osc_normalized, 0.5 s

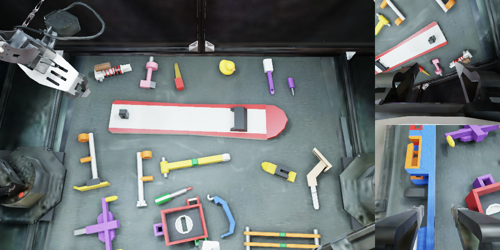R -201 40 78, 4 69 -72, 100 -6 0, 33. L 187 282 237, 17 -22 -96, 51 85 -10, 61. Camera -127 -7 849, 35 5 -94, 3 -100 -4

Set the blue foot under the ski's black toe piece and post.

[-0.030, 0.069, -0.067, 0.002, -0.004, 0.002, -0.07, 0.039, 0.191, 0.128, 0.065, 0.032, 0.173, -1.00]
